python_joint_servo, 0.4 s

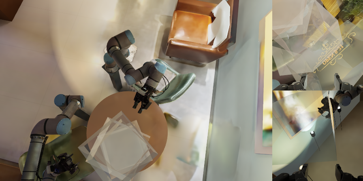R joints 45 -51 43 69 -43 -210, 569 -415 674, 28 74 60, -95 12 30, 57. L joints 75 -74 52 -114 -143 -281, 624 57 689, 21 -89 -41, 80 -8 59, 56. Camera 775 -105 1799, -21 21 -95, 71 70 0
right.servo_j([0.781, -0.894, 0.747, 1.207, -0.759, -3.660])
right.gripper.move(0.057)
left.servo_j([1.313, -1.285, 0.906, -1.995, -2.491, -4.913])
left.gripper.move(0.056)

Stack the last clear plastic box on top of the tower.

right.servo_j([0.774, -0.901, 0.757, 1.193, -0.764, -3.652])
right.gripper.move(0.087)
left.servo_j([1.335, -1.278, 0.917, -1.990, -2.569, -4.884])
left.gripper.move(0.087)
